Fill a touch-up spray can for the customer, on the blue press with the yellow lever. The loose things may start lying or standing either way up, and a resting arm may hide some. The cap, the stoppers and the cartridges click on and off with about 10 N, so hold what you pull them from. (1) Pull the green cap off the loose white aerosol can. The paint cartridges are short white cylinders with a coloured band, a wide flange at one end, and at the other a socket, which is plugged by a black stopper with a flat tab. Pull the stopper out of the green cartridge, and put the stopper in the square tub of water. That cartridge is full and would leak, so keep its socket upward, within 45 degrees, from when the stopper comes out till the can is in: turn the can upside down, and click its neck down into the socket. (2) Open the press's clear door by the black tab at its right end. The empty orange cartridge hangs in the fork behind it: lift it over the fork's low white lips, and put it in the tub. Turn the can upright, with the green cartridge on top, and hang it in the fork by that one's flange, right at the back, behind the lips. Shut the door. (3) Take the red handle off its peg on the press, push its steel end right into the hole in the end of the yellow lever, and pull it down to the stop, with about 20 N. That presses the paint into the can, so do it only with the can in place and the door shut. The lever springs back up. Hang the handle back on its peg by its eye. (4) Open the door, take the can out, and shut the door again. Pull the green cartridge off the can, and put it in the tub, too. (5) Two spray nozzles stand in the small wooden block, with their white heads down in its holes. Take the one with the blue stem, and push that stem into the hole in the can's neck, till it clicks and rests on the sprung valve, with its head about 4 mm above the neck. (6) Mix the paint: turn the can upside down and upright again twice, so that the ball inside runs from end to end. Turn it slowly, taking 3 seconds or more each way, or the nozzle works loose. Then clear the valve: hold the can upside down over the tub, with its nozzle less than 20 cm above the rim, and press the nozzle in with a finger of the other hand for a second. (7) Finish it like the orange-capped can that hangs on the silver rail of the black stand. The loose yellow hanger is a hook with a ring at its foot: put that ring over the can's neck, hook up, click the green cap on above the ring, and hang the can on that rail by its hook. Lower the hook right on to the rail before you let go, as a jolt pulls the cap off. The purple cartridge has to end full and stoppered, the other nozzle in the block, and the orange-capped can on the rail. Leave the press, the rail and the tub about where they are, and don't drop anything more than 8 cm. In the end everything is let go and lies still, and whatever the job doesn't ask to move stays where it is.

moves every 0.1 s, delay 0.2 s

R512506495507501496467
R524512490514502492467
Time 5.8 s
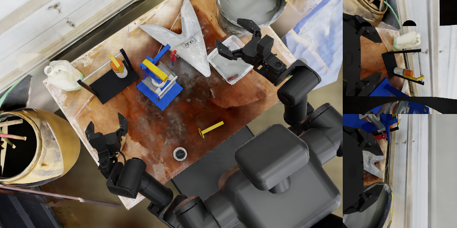C584 R549740363434528570573499569108e632768266 L435775284475556579595499531108e511771190

R527524482514501488472
R525525480513501487484e571462473
R524524480513501486500e562460481
R523522480513500485500
R522520480511500485500
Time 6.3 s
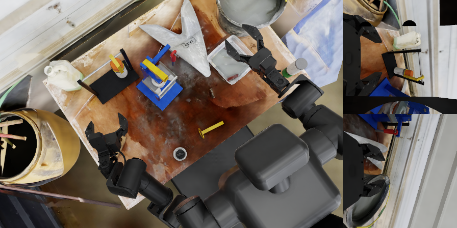C584 R561744358441517579574470561075e660756253 L435775284475556579595499531108e511771190

R522519481511500485500
R521516482511500485500
R521517481511500485500
R520514481511500485500
R520516481510500484500
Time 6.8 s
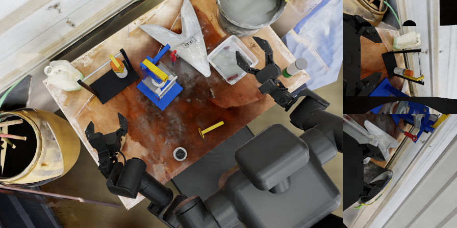C584 R572750351446512584564441550075e677739247 L435775284475556579595499531108e511771190

R519513482510499484500
R519513482509499483500e510475490
R519511483509500483500e508477489
R520511484509500484500
R519512483509500484500
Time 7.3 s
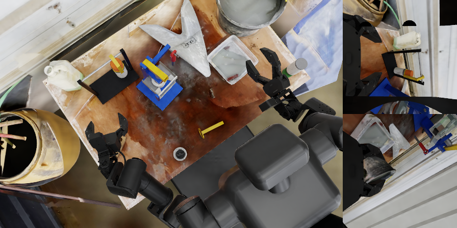C584 R582754342449508586543416533075e686725244 L435775284475556579595499531108e511771190

R520512483509500483500
R519511484508499483500
R519511485508499483500
R519511485509499483500
R519511485509499483500
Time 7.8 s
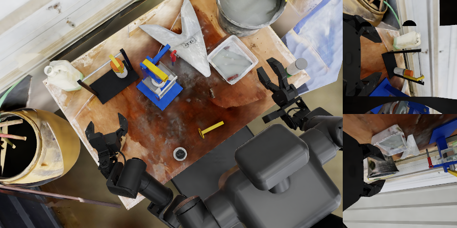C584 R593758334451506587513402514075e689713241 L435775284475556579595499531108e511771190

R520510487508499483500e500485489
R521510487508499484500e499486488
R522510489509500483500
R521509490509500483500
R521510489508499483500
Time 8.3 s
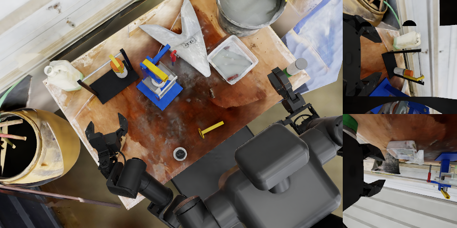C584 R603762328450505587482402495075e690706237 L435775284475556579595499531108e511771190

R521510490508499483500
R522510492509499483500
R522509493510498483500
R522510493510498483500
R522509494510499483500
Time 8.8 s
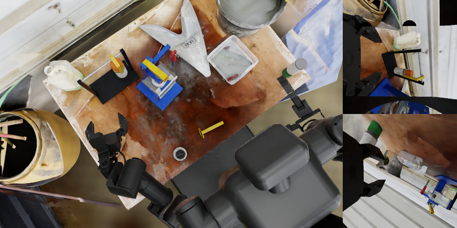C584 R612766323449505586454414478075e689702233 L435775284475556579595499531108e511771190

R522510496510499483500
R522510497510498484500
R523509499511498484500
R522509501512499484500
R523510503512499485500
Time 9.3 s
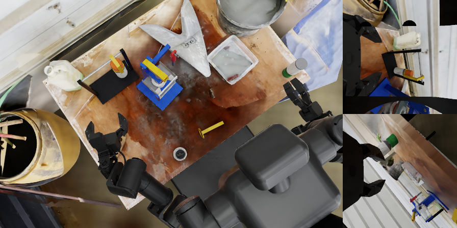C584 R623770320447504585433437461075e687702229 L435775284475556579595499531108e511771190

R523510504512499485500
R522510506512499485500
R522511508513499485500
R520510512514499487500
R516509513512499489500
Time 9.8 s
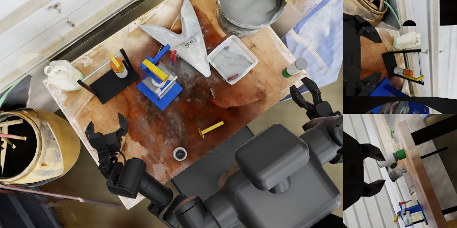C584 R633775320445501583422465449075e685708227 L435775284475556579595499531108e511771190

R511506511509500492500e497520508
R507504511508500495500
R501504511507500497500
R499502511506500499500
R500501509505500499500
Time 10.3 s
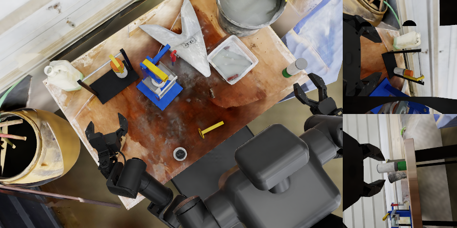C584 R640779326443495582418491443075e682720229 L435775284475556579595499531108e511771190

R501501508505500498500
R501501508505501498500
R501501508505501499500
R500501507504500499500e500508509
R500500504e502503507
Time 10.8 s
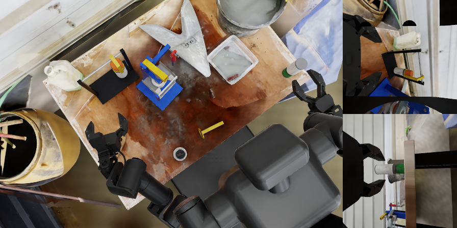C584 R640781329443490582418498442075e680726231 L435775284475556579595499531108e511771190

hold
hold
hold
R493500508500502500500
R489499514500503500500
R492496512
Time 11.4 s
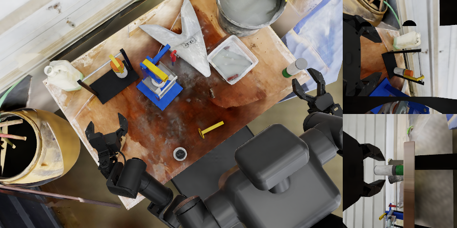C584 R640781331443488582418500443075e680729233 L435775284475556579595499531108e511771190

R495497510
R495498511
R494497511
R495497509
R496498507
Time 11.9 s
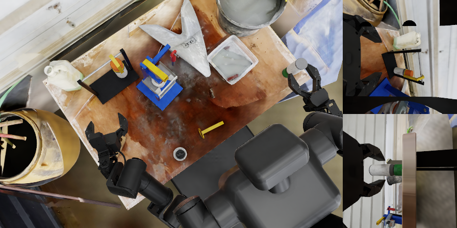C584 R636781337445488583417500445075e679730234 L435775284475556579595499531108e511771190

R496498507
R496498507
R496497507
R497498506
R499498504
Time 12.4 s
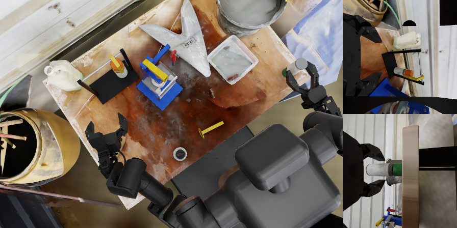C584 R634780340445488583417500445075e679731235 L435775284475556579595499531108e511771190

R500499502
R500499502500501500460
R500499501500501500460
R500499501500500500460
R501500500500500500460
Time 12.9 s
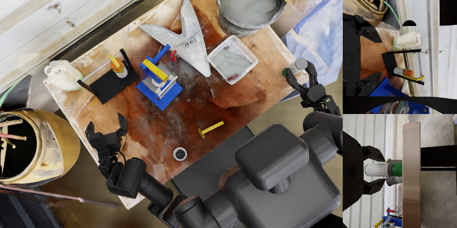C584 R633780341445488583416500445059e679731235 L435775284475556579595499531108e511771190

R501500500500500500460
R501500501500500500460
hold
hold
hold
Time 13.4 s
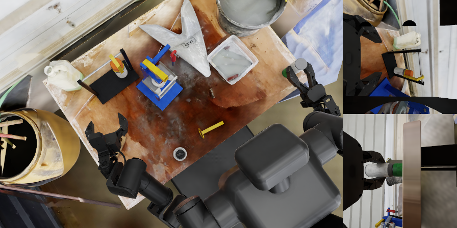C584 R633779341445488583417500445050e680730235 L435775284475556579595499531108e511771190

hold
R499486506497501502490 L505499506499501503467
R498473512495501504490 L509498512499502506467
R495464512496500505490 L513498516499504507471
R489473516491500508490 L515499517498504509485e496498486
R482481520487500511490 L517499519498505510500e493497482
R475486517487499513490 L520501518498507510500
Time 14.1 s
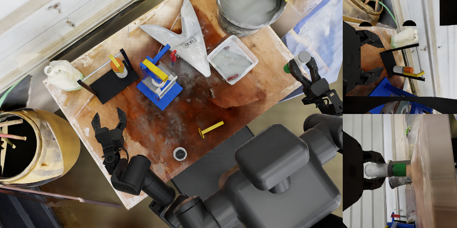C584 R632771346448492585415490448050e685722237 L438774289472555579596508528076e512771190

R474490514488499513490 L520502518499508510500
R473493511488499513490 L520503516499508509500
R472493510488499514490 L520505514499508509500e493496483
R470494507488499514490 L521506511500508508500e491495479
R469494505488499514490 L523507509500509507500
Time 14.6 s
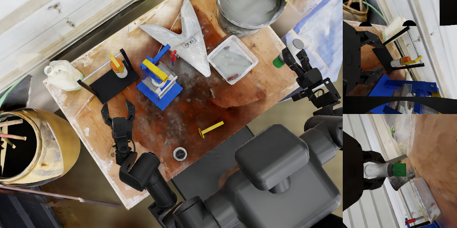C584 R622767354450500587420461454050e690714245 L446774297472552581595525518075e511770184

R468495502488498515490 L524507506500510506500
R467495500488498515490 L525507504501511504500
R466495499488498515490 L526506499502511502500
R466494497488498515490 L526505496502511501500e498493479
R466494495488498514490 L525503492503511500500e498492478
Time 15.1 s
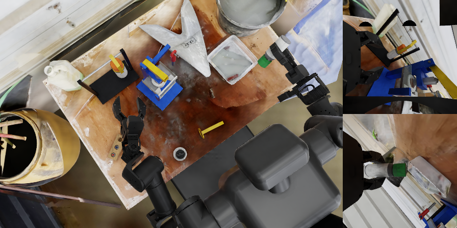C584 R607767357448509585436430468050e691715252 L459776302481546587593537500075e509768174

R466494494488498514490 L524502490503511499500
R465494493488498515490 L525501487503510497500
R465494491488498515490 L525499487503509496500
R465494489488498514490 L526497486503509495500
R465494488488497514490 L526494485504509494500
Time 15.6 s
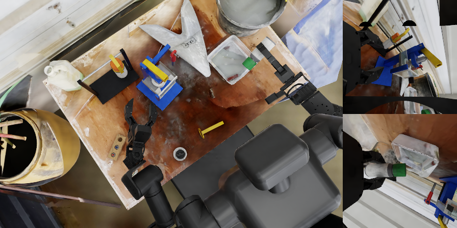C584 R591766354443515581458410487050e690720256 L473775298501540591592535484075e510765165

R465494487488497515490 L526493484504509494500
R465495486488498514490 L526493484504508493500
R466495485487498514490 L526491485504507493500
R466494483487497514490 L527489485504508493500
R467494482487497514490 L528487485504508492500e506492486
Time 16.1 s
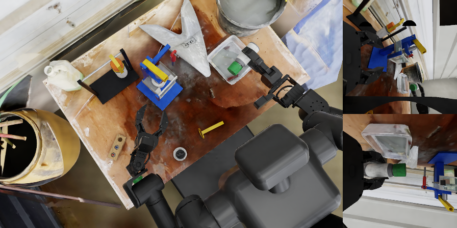C584 R574766348436520574481402510050e687727258 L488772291520532593592526471075e515762158

R467495481486497514490 L527487485504507492500e506491485
R468495480486497513490 L529487485503507492500
R468494479486496513490 L529486486503506492500
R468495478486496513490 L529484487504506491500
R470496477486496512490 L530484488504506491500
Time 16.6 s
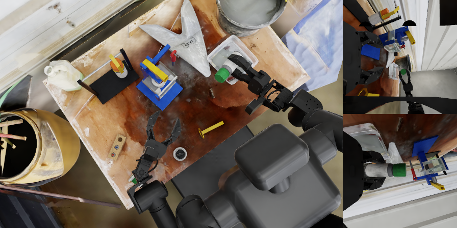C584 R560766339429523566500406533050e682735257 L501766284536522591590516460075e519759152

R482495486492498507490 L517491493502503495500e499493490
R482495485492498507490 L519490495502504495500e497492490
R476497479487497510490 L527486493502505493500
R482496484492497507490 L520489495501504495500
R484497484492497506490 L520491501501503496500
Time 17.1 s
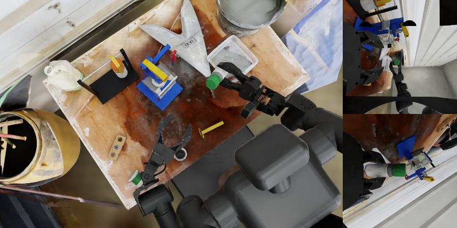C584 R547767328421525556513418556050e677742255 L514758279546511588588506453075e522756148

R478500477487496509490 L526488505502503495500
R483497483491497507490 L519491504502502496500e497499499
R485498483491497506490 L507498501e492497497
R480500475487495508490 L502501499
R485498482491496506490
